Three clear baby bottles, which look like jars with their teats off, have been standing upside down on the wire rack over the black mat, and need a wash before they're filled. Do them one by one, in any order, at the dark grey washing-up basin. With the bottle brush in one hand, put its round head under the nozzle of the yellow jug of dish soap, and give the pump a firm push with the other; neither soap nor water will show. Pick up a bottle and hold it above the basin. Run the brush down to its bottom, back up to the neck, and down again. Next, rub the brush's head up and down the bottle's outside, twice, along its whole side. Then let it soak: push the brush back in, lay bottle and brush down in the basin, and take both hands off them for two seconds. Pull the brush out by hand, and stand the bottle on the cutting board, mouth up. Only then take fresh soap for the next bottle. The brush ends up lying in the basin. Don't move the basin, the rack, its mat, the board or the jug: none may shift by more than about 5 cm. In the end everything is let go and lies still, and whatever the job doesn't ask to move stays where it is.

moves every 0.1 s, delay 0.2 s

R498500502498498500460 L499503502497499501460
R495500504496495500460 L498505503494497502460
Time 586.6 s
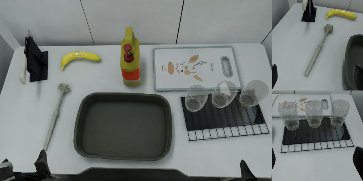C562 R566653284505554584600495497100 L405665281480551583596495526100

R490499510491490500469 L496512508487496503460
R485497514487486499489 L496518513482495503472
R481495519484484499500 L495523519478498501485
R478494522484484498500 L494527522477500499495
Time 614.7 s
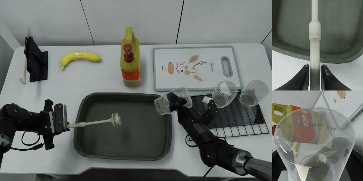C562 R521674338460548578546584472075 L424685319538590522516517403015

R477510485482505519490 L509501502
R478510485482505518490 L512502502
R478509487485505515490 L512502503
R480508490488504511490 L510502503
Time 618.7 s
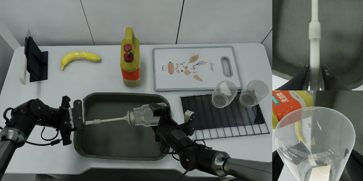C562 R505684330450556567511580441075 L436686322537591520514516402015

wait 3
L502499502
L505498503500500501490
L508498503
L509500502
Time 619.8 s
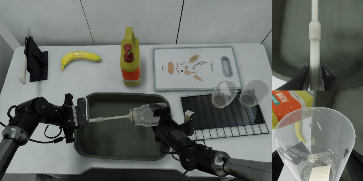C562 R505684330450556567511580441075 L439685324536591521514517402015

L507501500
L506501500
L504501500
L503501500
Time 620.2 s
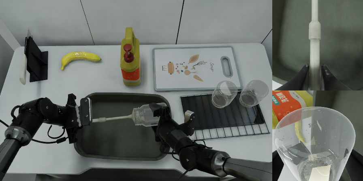C562 R505684330450556567511580441075 L442685324536591521514517402015

hold
hold
hold
hold
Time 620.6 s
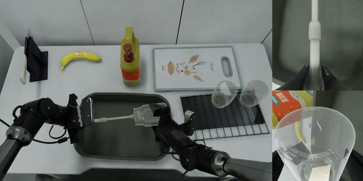C562 R505684330450556567511580441075 L442685324536591521514517402015

L505501500
L510501501
L521500503
L530500504
L537500505
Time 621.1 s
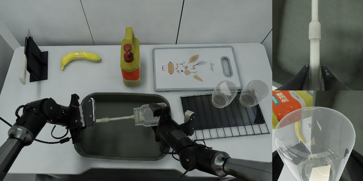C562 R505684330450556567511580441075 L445686324536591521513517402015

L539500506
L539500506
L538499506500498499490
L530499505
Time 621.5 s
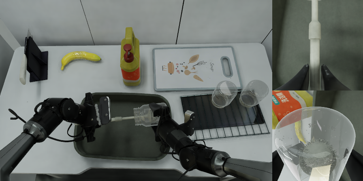C562 R505684330450556567511580441075 L458686325535591520513517402015

L522499504
L505499502
L495499500
R498500499 L481498498
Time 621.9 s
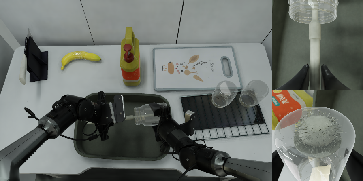C562 R506684330451556567510580441075 L465686326535592520514516402015

L469498496
L460499493
L457500490
L457500488
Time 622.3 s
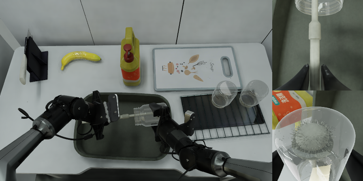C562 R505684330450556567511580441075 L457686327535591522515518403015

L458500488
L467500489
L475500491
L493500493
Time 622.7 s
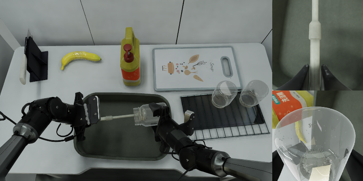C562 R505684330450555567511580441075 L444686325535591522514518403015

L506499495
L522500497
L533499500
L539499503
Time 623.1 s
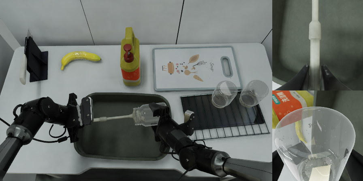C562 R505684330450555567511580441075 L444686324536591521514517402015

L541499506
L541500507
L541500507
L532499505
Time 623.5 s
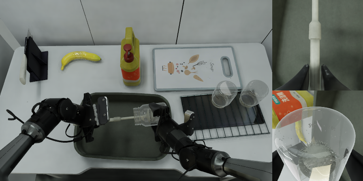C562 R505684330450555567511580441075 L457686325536591520514516402015

L524499504
L507499502
L495499501
R499500498 L481499498
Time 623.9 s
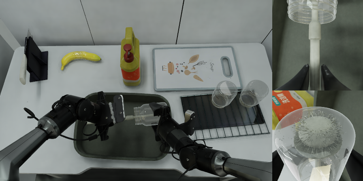C562 R506684331451555567510580441075 L465686326535592520514516402015

R499500498 L468499496
L459499493
L456499490
L457500488
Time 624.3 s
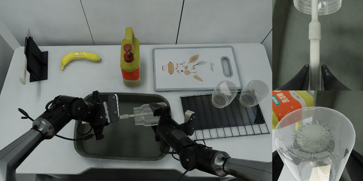C562 R506684330450555567510580441075 L459686327535591522515518403015

L460500488
L471500489
L477500490
L480500491
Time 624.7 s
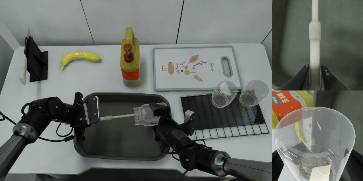C562 R505684330450555567510580441075 L444686325535591522515518403015

L482500491
L485500492499500500490
L488500492
L491500493
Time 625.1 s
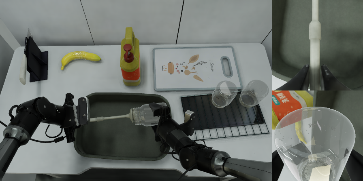C562 R505684330450555567510580441075 L438685324535591522514518403015

L492500493
L493501491
L493501491
L493501491
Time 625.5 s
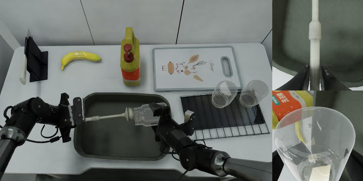C562 R505684330450556567511580441075 L434685325534591523515519403015

L496500491
L499500491
L501500492
L502501492
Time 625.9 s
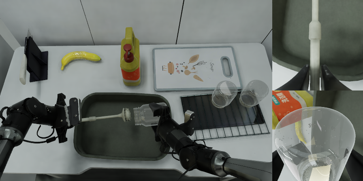C562 R505684330450556567511580441075 L432685324534591523515519403015

L502501492
L502501494
L501500496
hold
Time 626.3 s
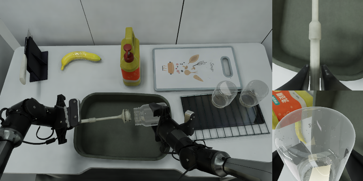C562 R506684330450556567511580441075 L432685323535591522515518403015

hold
hold
hold
L499499505
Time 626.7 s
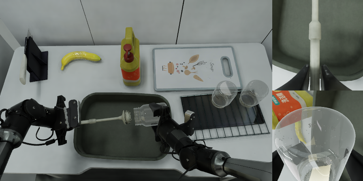C562 R506684330450556567511580441075 L432685322535591522515517403015

L498499510
L495497523
L493495534
L494494540
L497494542
L511496533
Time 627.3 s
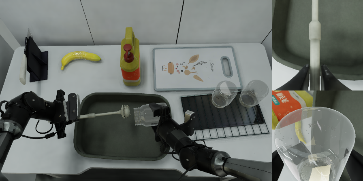C562 R506684330450556567511580441075 L431684331535591522515517403015

L525498524
L531500513
L529501509
L519501503
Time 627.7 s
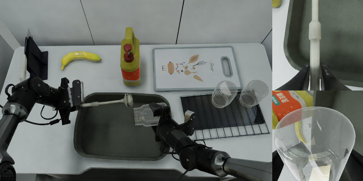C562 R506684330450556567511580441075 L437684338536591520514515402015

L510502499
L508502497
L510502496
L522501500
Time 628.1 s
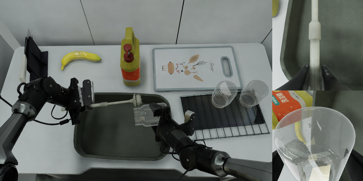C562 R506684330450556567511580441075 L442684337536591520516515402015

L531501503
R499498501 L538501504
R499498501 L540501507
R499498501 L541501507
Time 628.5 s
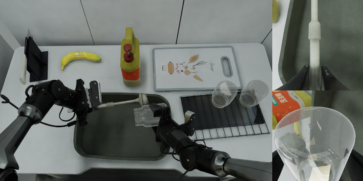C562 R506685330450556566511580441075 L450684337536591522517516403015

R499498502 L541502508
R499497502 L533502506
R499498502 L525502505
R499498502 L509502503
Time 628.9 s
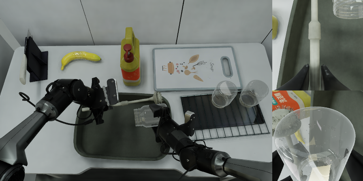C562 R506685330450557566512580441075 L462684338535591521518516403015

R499498502 L498502502501503501490
R499498501 L483502500502503501490
R499498501 L472503497501503501490
L463503495501503501490
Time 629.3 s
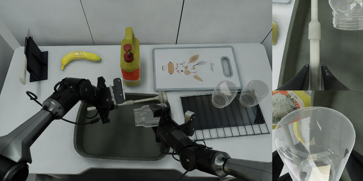C562 R506684330450556566511580441075 L463684338536591521517516403015

L461501494501503501490
L461501493501503501490
L462500492
L471501493
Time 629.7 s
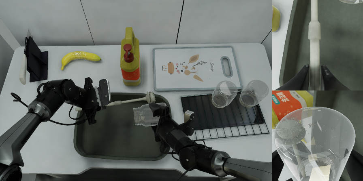C562 R505684330450555567511580441075 L450684338535591523517517403015

L479501495
L494500497
L506500499
L521500501
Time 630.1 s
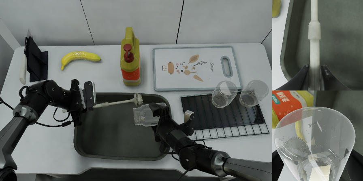C562 R505684330450555567511580441075 L442684337535591522516518403015

L532500503
L540500505
L541501507
L541502507
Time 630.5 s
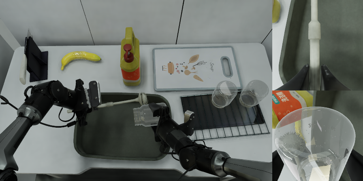C562 R505684330450556566511580441075 L450683337536590522518517403015

L541502507
L533503506
L525503504
L509503503
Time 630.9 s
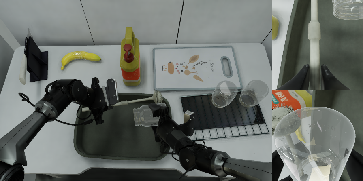C562 R505684330450556566511580441075 L462684338536591522518516403015

L498502501501502502490
L483502499501503502490
L470502497501503502490
L461502495501503502490
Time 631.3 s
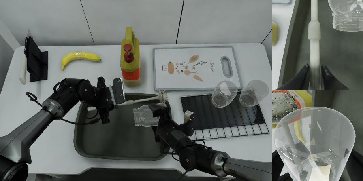C562 R505684330450556566511580441075 L464684338536591522517516403015

L460501494
L460501493
L460500493
L461500490
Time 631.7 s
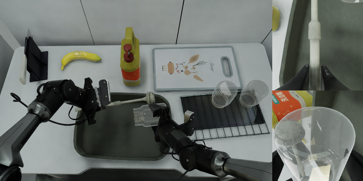C562 R505684330450556566511580441075 L450684338535591522517517403015

L461500489
L462501489
L461500491
L474502482
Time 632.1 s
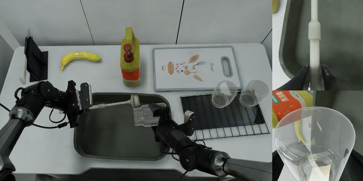C562 R505684330450556566511580441075 L436684335535591522516517403015

L486503476
L496503476
L504502481
L508502486
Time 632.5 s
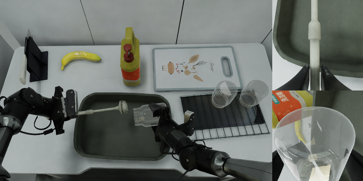C562 R505684330450556566511580441075 L430685328535591522515517403015

L510501489
L510501492
L509501495
L505501498
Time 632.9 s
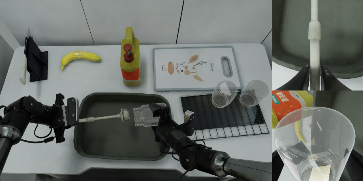C562 R505684330450556566511580441075 L432685323536591520514516402015

L505501501
L506500503
L508500504
L507500504
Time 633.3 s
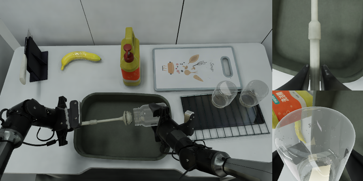C562 R505684330450556566511580441075 L434686322536591520514516402015

L504500504
L501500504
L499500504
L498500504
